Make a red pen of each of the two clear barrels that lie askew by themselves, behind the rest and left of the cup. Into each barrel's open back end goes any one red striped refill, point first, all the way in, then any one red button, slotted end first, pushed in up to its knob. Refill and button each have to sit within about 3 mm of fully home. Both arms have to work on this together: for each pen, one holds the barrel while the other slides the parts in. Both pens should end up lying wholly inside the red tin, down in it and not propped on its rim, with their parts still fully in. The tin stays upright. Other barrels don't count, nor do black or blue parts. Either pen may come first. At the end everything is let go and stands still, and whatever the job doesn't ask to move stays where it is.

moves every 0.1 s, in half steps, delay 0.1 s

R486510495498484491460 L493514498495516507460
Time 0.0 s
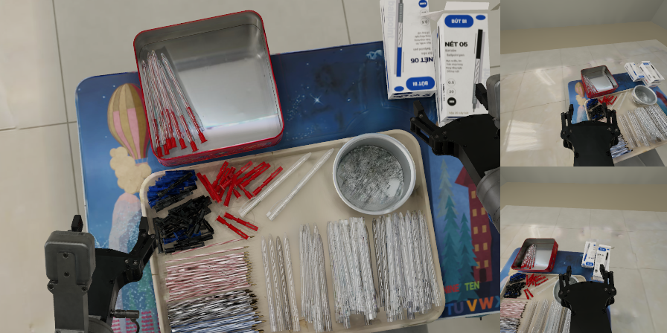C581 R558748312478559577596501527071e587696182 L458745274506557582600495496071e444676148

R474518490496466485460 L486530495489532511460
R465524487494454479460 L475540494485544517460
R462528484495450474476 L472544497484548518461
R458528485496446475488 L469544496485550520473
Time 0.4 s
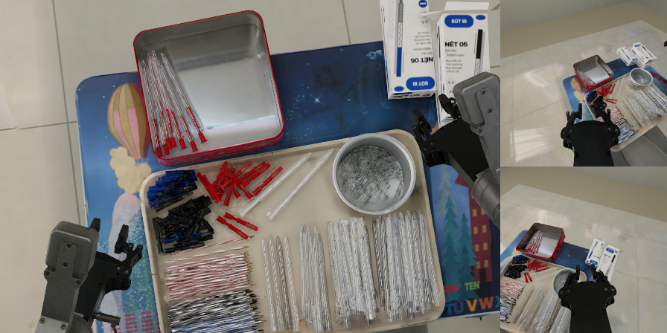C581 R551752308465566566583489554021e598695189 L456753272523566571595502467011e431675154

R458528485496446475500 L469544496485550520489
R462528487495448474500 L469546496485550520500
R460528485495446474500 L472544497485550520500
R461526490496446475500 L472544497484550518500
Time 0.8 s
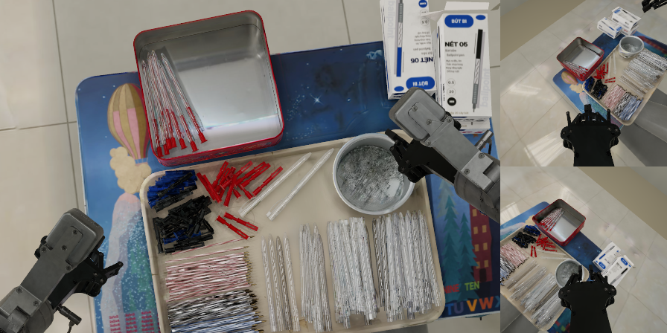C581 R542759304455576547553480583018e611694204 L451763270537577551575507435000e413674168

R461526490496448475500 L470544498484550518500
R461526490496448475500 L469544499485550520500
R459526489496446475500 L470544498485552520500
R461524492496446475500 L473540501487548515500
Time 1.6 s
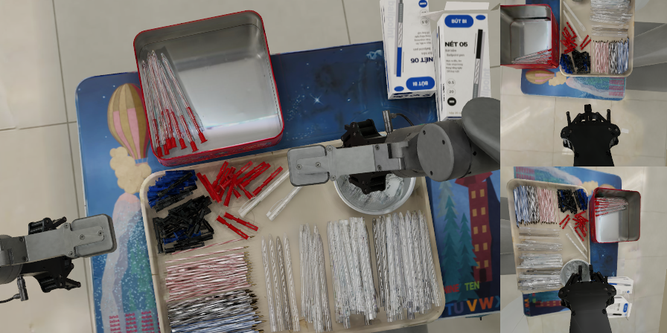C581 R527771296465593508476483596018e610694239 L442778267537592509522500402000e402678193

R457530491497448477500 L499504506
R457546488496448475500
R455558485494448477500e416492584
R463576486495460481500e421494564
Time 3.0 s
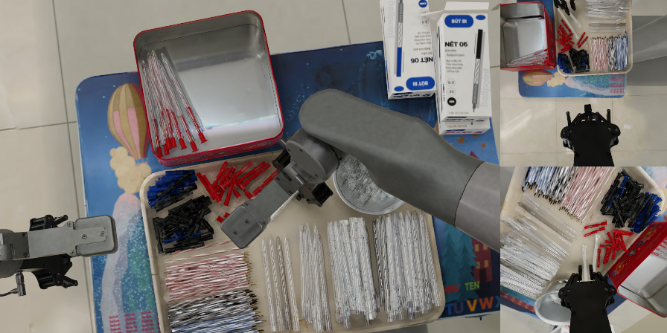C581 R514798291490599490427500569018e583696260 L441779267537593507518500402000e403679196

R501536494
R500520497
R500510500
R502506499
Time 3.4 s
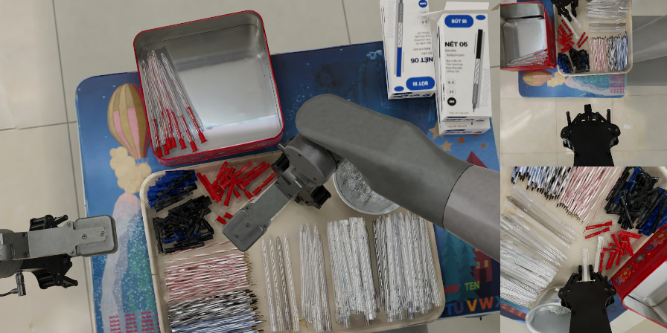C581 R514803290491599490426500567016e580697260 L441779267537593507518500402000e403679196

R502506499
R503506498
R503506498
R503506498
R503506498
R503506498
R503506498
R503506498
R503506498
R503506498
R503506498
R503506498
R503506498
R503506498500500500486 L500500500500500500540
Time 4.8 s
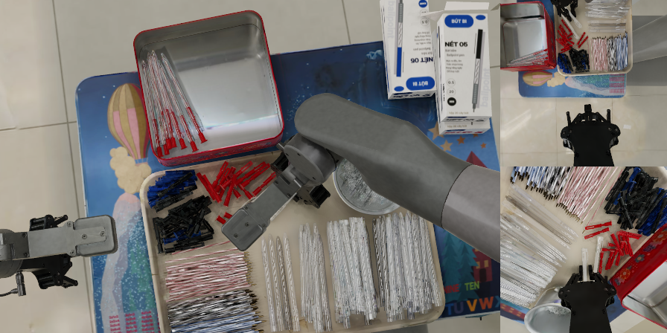C581 R514803290491599490426500567014e579697260 L441779267537593507518500402000e403679196

R503506498500500500486 L500500500500500500540
R503504495499500498493 L500500500500500500537
R503504495499500498493 L500500500500500500517
R502472493497504500493 L500500500500500500505
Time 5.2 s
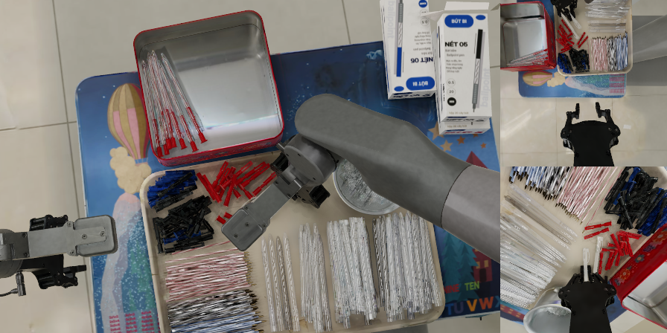C581 R513803291490599490426500567009e580697260 L441779267537593507518500402043e403679196

R498442491497510500493
R492410493493522501493
R491392489487530503493
R513414507485538504493e551474516 L536504494495500509500
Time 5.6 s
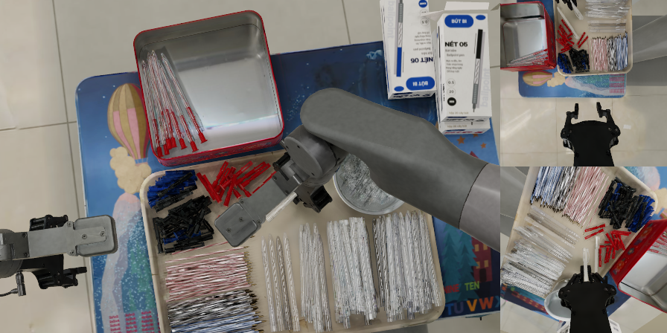C581 R513788287489598484437505577009e587695260 L441779267537593507518500402045e404681197

R539446523484546502493e552470515 L574508490488500517500
R561472539484548500493 L621508489484504522500
R562482537484548502493 L634510489483504526500
R568490535483550501493 L646512492484504525500
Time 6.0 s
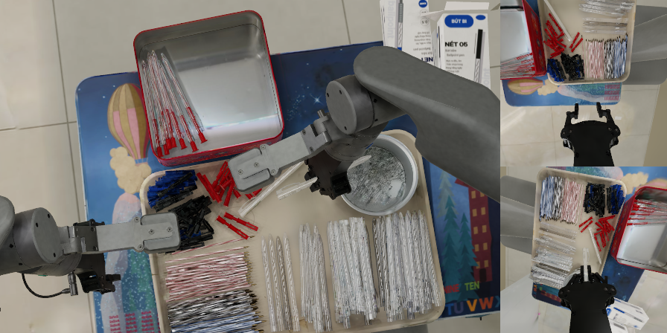C581 R521780292482596478462514591009e595691261 L456782264521598497519493402045e410688202

R572494533480550500493e542478498 L642518493483504526500
R567492534480548500493e540474502 L613544495486504518500e574544594
R572492543483548498493 L580568501493504511500e569532568
R560490537486544501493 L533566500496502508500
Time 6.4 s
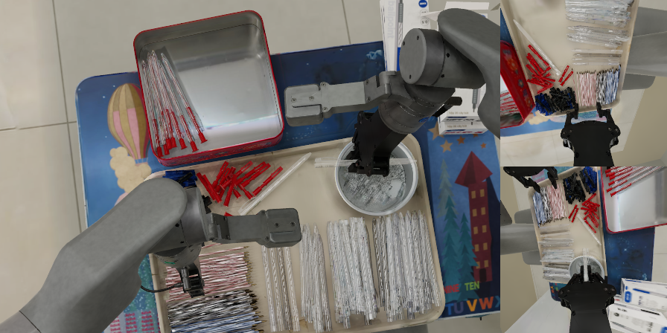C581 R534778297472592472495528596009e603688260 L481790263505599487519486403045e425700218

R555494528487540500493 L522552498
R542496518489530499493e521482501 L506528498
R532498515490522500493e519480508 L503508495
R521498514497510500493
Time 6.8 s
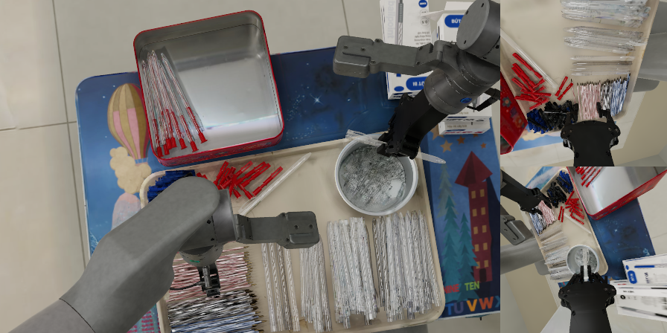C581 R544777302464589471521538590009e607686259 L484798263502599486518486403045e432703221

R509498508
hold
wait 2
L498506494
L499512488
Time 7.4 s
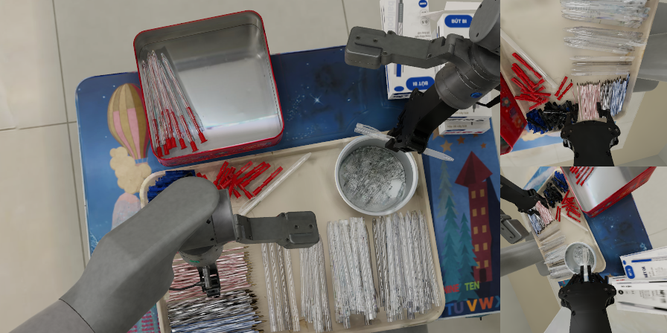C581 R545777303464589472522537590009e608685259 L484798263502599486518485403045e432703221

L497508490
L499502496
L500506500
L500510500
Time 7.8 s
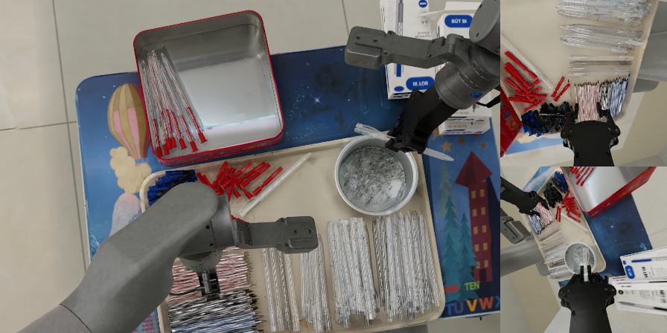C581 R545777303464589472522537590009e608685259 L484800261502599485518485403045e432703220

L500510500
L500506500
hold
hold
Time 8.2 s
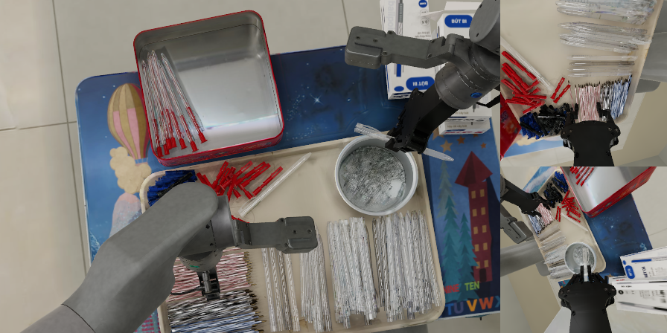C581 R545777303464589472522537590009e608685259 L484801261502599485518485403045e433704220

hold
hold
hold
L500504500
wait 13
L497500502
L495498507
L496502508
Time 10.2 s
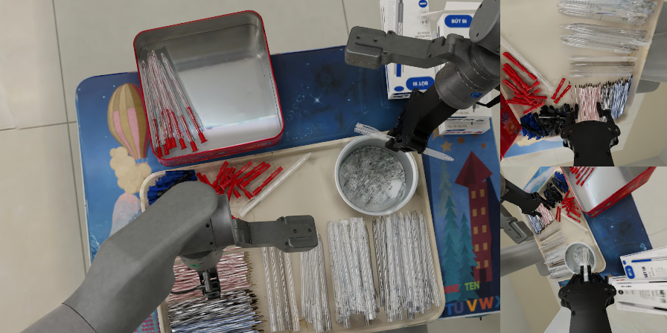C581 R545777303464589472522537590009e608685259 L484801262503599485518485403045e433704220

L496504508
L499504498
L499504488
L498502481
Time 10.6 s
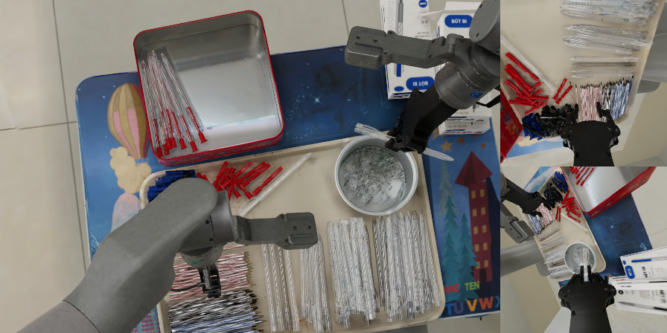C581 R545777303464589472522537590009e608685259 L485801262503599486519486403045e433704220

L500502474
L499502473
L500502474
L498502481
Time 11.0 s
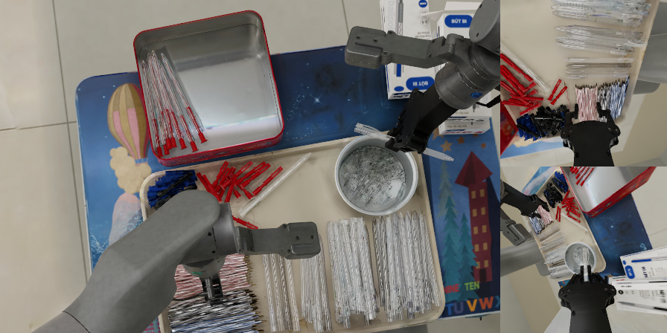C581 R545777303464589472522537590009e608685259 L485801259503599486519486403045e433704218

L497502490
L496494495
L495484497
L493488511515500503500e483494488
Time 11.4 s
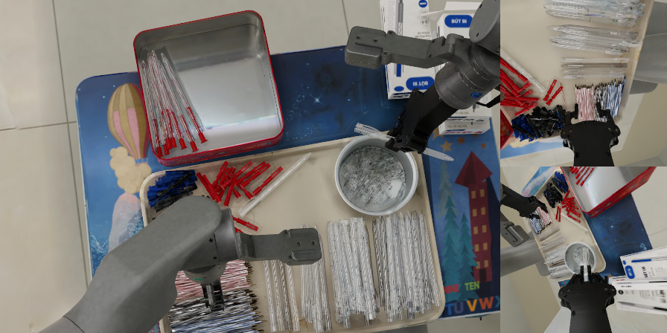C581 R545777303464589472522537590009e608685259 L486801257503599485519485403045e432704217

L493494526531500507500
L494498518533500507500
L495498519535500506500
L495498514529500505500
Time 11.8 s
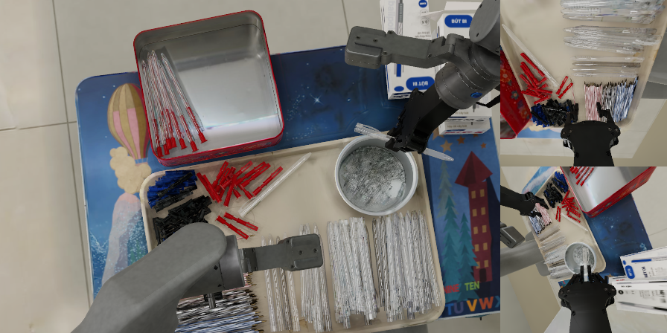C581 R545777303464589472522537590009e608685259 L484800264498599511519511402045e430704210

L495498509522500506500
L495498504510500503500e509504470
Le508502481
hold
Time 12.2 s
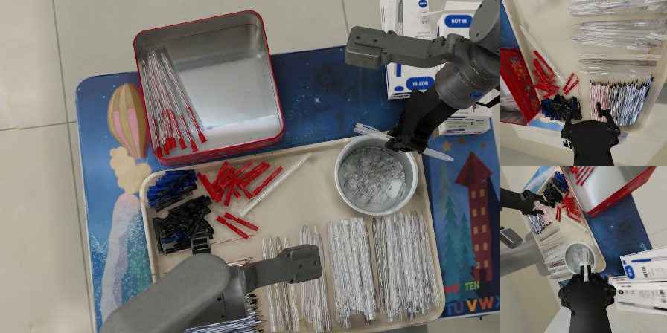C581 R545777303464589472522537590009e608685259 L483799265496598520518520404045e431704204

hold
hold
L501500502502500499460
L501504502503500500460
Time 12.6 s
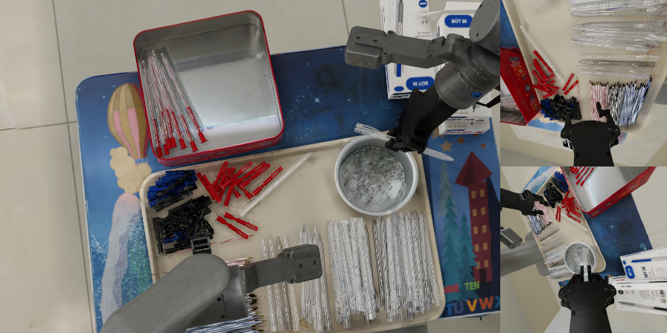C581 R545777303464589472522537590009e608685259 L483799265496598520518520404039e432704203

L500508500500500500467
L500508500500500500487
L498508501
L500510500e516506488
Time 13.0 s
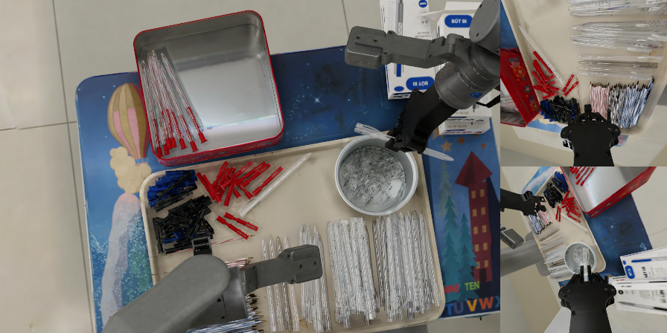C581 R545777303464589472522537590009e608685259 L483801265496598521518521404000e433705203

L499510498e517506486
L499512496
L499512498
L498512501
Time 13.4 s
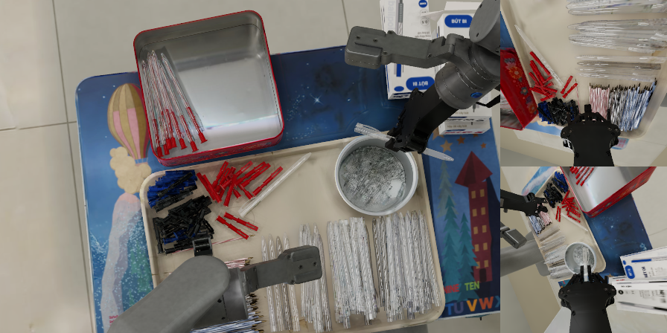C581 R545777303464589472522537590009e608685259 L484803265497598521518521404000e435705201

L500506500
hold
L498504497
L498504497
L498502497
L498502497
L498502497
L498502497
L498502497
L498502497
L498502497
L498502497
L498502497
L497502505
L495502514
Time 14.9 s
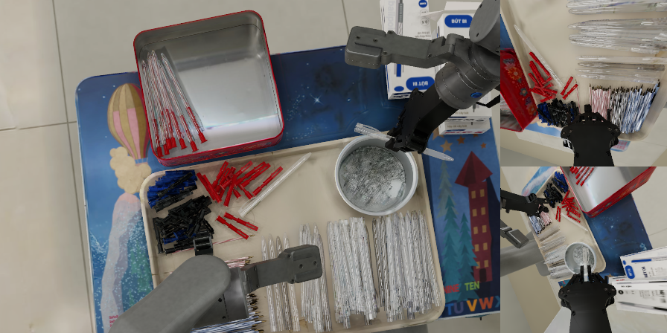C581 R545777303463589472522537590009e608685259 L484803265497598521518521404000e436706202

L494502518
L490502520
L491502512
L494502505
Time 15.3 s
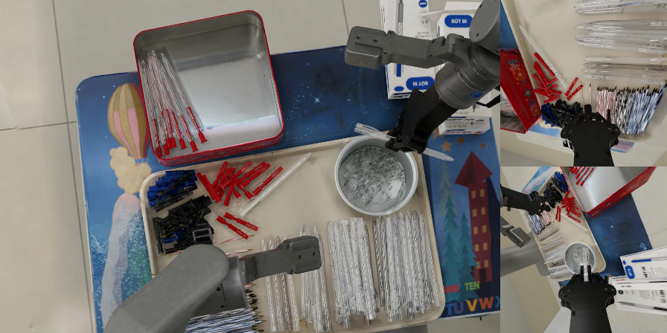C581 R545777303463589472522537590009e608685259 L483803269497598521518521404000e436706203

L496496501
L496490501
L498492491475502497500
L501498482453502491500
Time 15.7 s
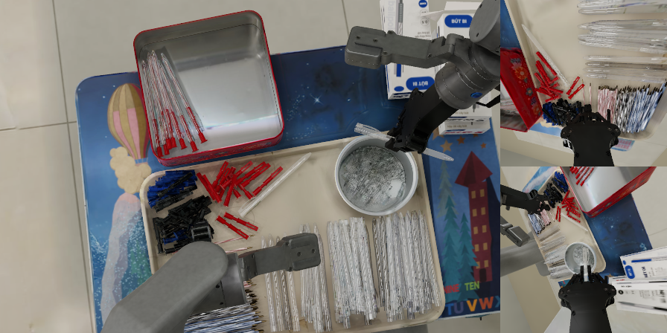C581 R545777303463589472522537590009e608685259 L484803265499599511518511402000e435706206

L495496507475500497500e505502545
L495496514e509502508
hold
hold
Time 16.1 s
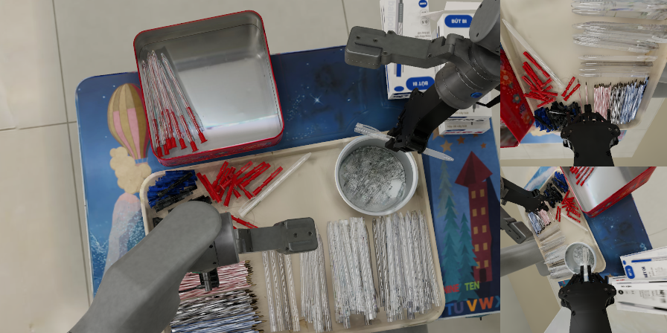C581 R545777303463589472522537590009e608685259 L483802266500600500518500402000e435706212

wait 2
L498500501500500500514
L498500501500500500509
L500500500500500500506
hold
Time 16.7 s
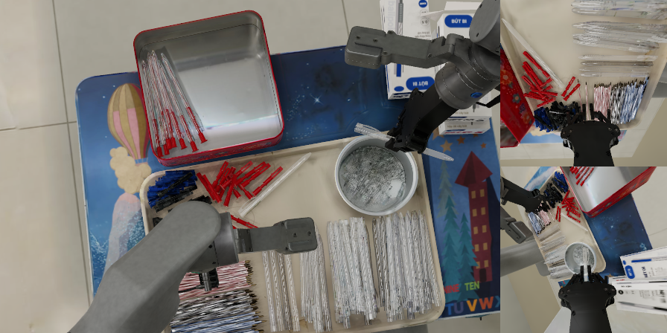C581 R545777303463589472522537590009e608685259 L483802267500600500518500402009e436706212

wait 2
L497502500
L496504498
L496504498
hold
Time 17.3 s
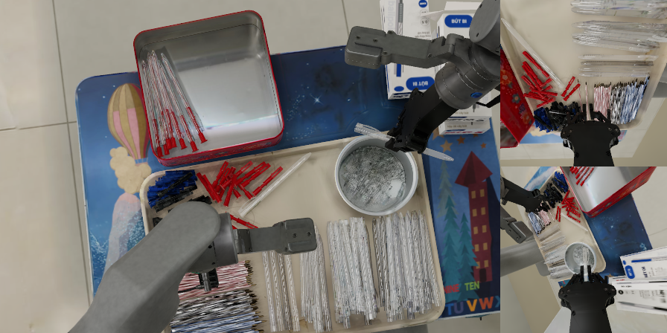C581 R545777303463589472522537590009e608685259 L483802266500600500518500402008e436706212

L497504500
L497508500
L499510498
L502510499
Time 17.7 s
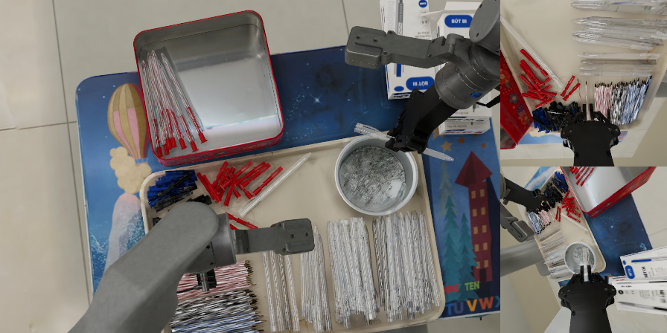C581 R545777303463589472522537590009e608685259 L482803266500600500518500402008e436706211

L502506499
L500502497
hold
L498502497
L498502497
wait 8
L499502498500500500495
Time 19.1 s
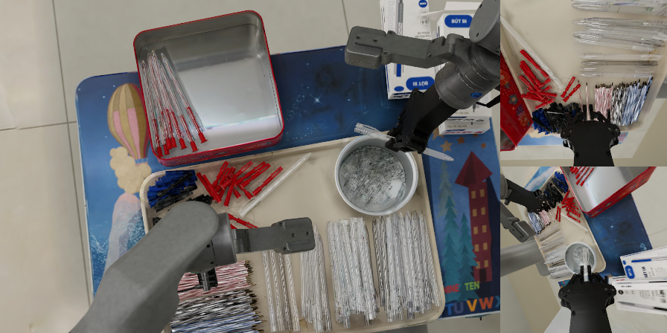C581 R545777303463589472522537590009e608685259 L483804267500600500519500402007e436706211

L499504498500500500495
hold
hold
hold
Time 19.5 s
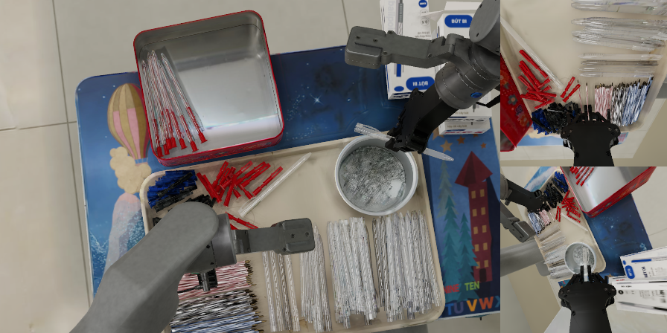C581 R545777303463589472522537590009e608685259 L483804267500600500518500402002e436706211

hold
L499466498504504502506
L499428498510508503500
L510402523522518503500
L521394542531528504500
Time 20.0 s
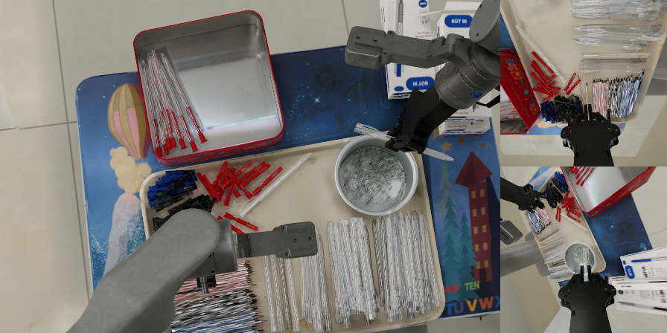C581 R545777303463589472522537590009e608685259 L483795267499600506514506401002e432704211

L540420578534530504500
L553450606535528506500
L561462620535528506500
L560464618532528505500
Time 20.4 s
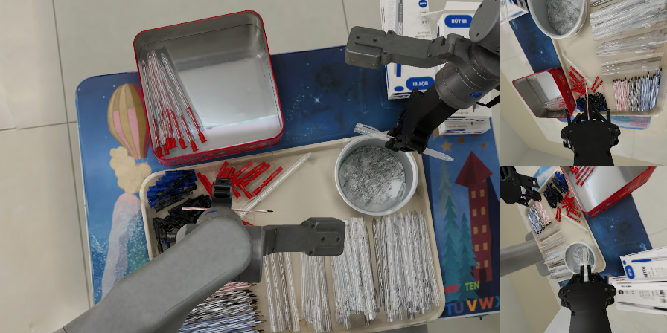C581 R545777303463589472522537590009e608685259 L491780284499595530493530405002e430703218

L558466617532526505500
L558464617534526504500
L560472596528524503500
L560478577524520504500
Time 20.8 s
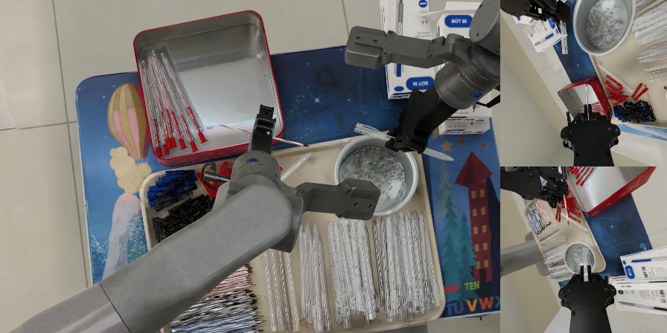C581 R545777303463589472522537590009e608685259 L505773310505584553473552419002e439704229

L557490537512510503500
L551500503
L529504495
L510502497
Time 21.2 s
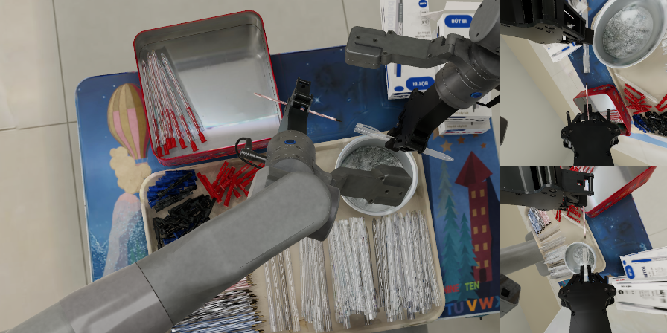C581 R545777303463589472522537590009e608685259 L514772315506581558469557424002e445704233

hold
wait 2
L506500495
L514500492
L514502492
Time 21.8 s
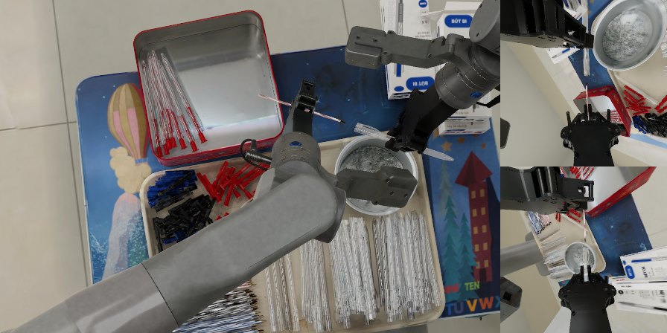C581 R545777303463589472522537590009e608685259 L515772314506581558469557424002e446704234

L511502494
L504502499
hold
hold
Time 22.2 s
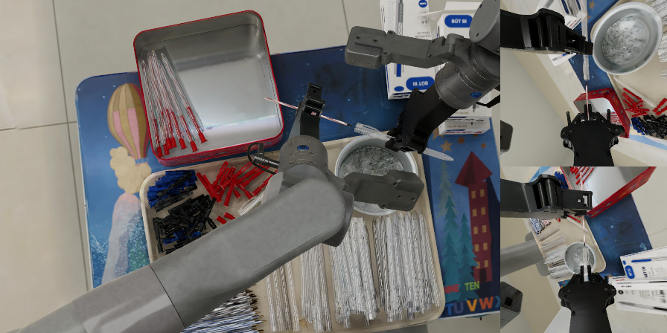C581 R545777303463589472522537590009e608685259 L516772313506581558469556424002e447705234

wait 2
L506500498
L512502496
L518502494
L519504492
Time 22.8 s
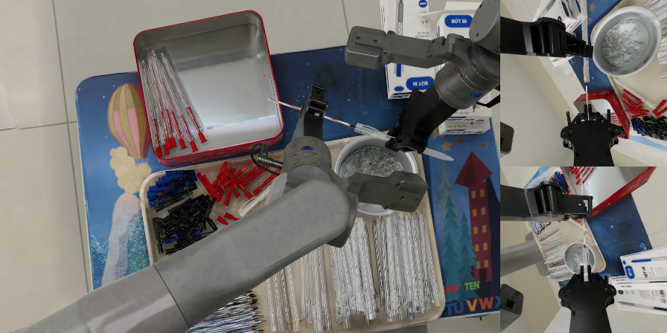C581 R545777303463589472522537590009e608685259 L518772313506581558469557424002e449705234

L534506488
L548508483
L552506482
L546506484
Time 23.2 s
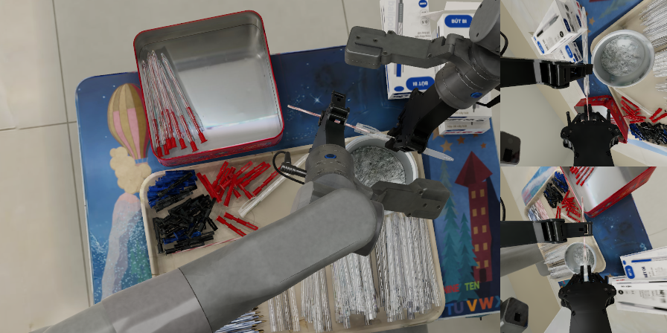C581 R545777303463589472522537590009e608685259 L527773310506581558469556424002e454706234

L527504492
L509502495
hold
hold
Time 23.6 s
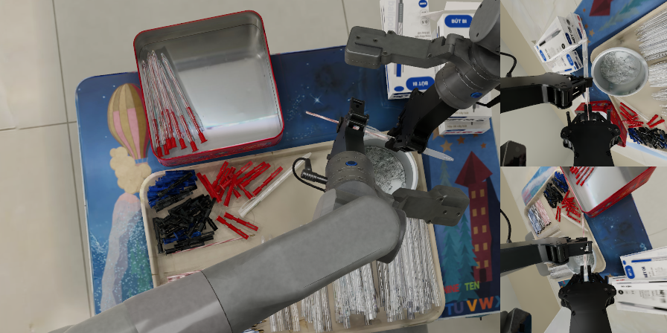C581 R545777303463589472522537590009e608685259 L530774309506582558469556424002e458706234

hold
L498500501501502502514
L498500501501502502510
L498500501500500500506
hold
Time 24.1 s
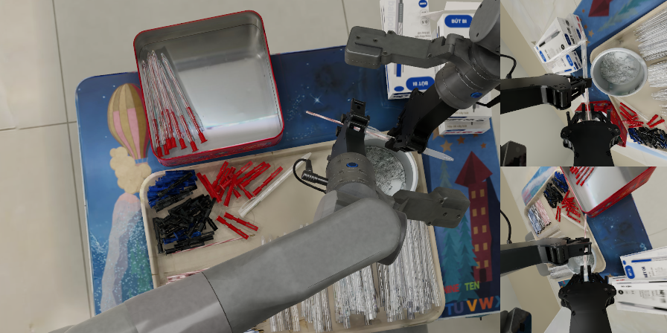C581 R545777303463589472522537590009e608685259 L530774309506581558468556424012e458706234

hold
hold
L493488495
L487478490
L452484500
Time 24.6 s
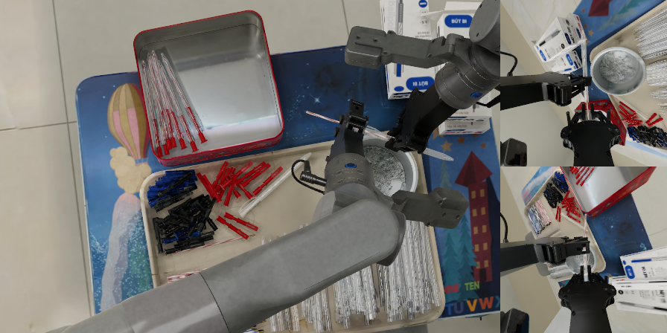C581 R545777303463589472522537590009e608685259 L529773308506582558468556424012e456706234

L417494514
Re506486511 L405500518
Re505484513 L415498518
R505500503 L455514520
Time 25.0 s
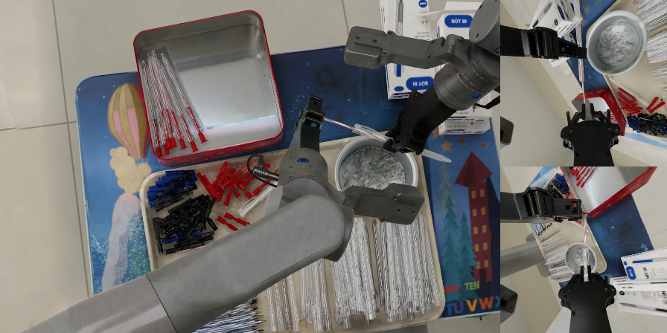C581 R545777303463589472523538590009e609684260 L514771310506581558468556424012e445705232

L489532524
L521526507
L532510493
L543502487
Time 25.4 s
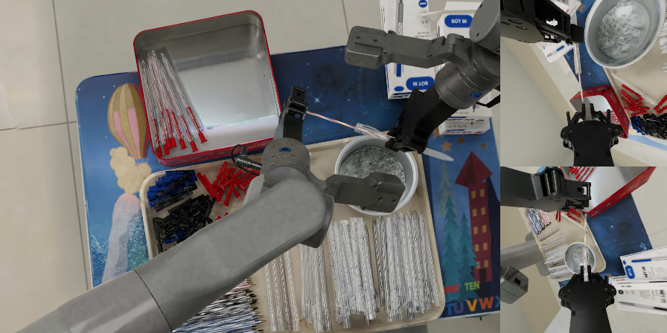C581 R545777303463589472522537590009e609683261 L513775313506581558468557424012e445705232

L546502484
Re503488510 L546502484
Re504486512 L545502483
R504500502 L543506484
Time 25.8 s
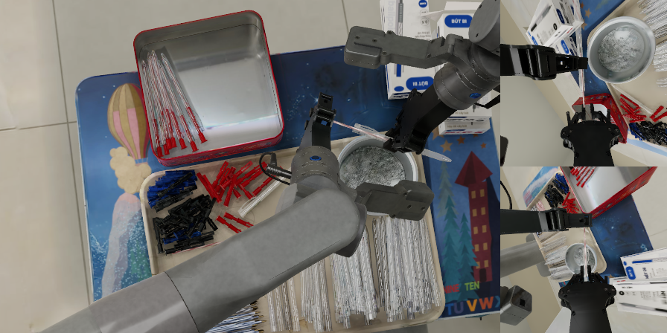C581 R545777303463589472522538590009e609682262 L521775311506581558468557424012e451706233

L546508484
L536506487
L525502490
L512502496
